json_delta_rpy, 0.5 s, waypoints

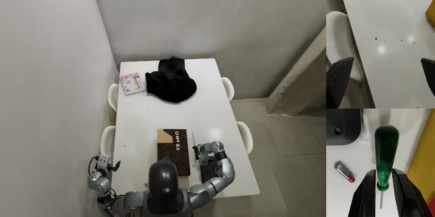R 292 -214 52, 22 19 -96, -2 98 19, 17. L 223 286 164, 77 -30 -56, -34 -94 3, 82. Camera -94 23 1164, 54 -3 -84, -4 -100 1

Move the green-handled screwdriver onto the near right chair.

{"right": {"position": {"x": 5.8, "y": -1.1, "z": -20.2}, "rotation": {"roll": -0.1, "pitch": -1.5, "yaw": -0.5}, "grip": 0.04}, "left": {"position": {"x": 0.0, "y": 0.0, "z": 0.1}}}
